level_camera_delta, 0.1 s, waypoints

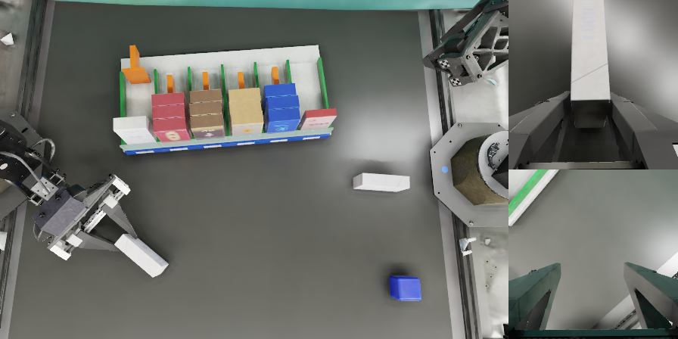R 295 461 288, -32 90 29, 67 0 74, 43. L -204 641 5, 66 51 -55, -64 0 -77, 19. Camera 677, 4 98 21, 100 -4 0

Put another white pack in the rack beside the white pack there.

R500500500501500500499 L510454510500500500488
